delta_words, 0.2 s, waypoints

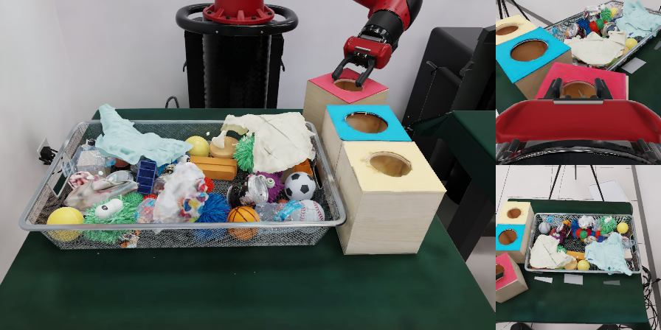R 233 353 787, -56 45 -69, -76 4 65, 45. Camera 521, 2 61 79, 100 -4 0

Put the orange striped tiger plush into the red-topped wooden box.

R left 4 up 16 near 3 tipaway 1 ccw 1 close 45
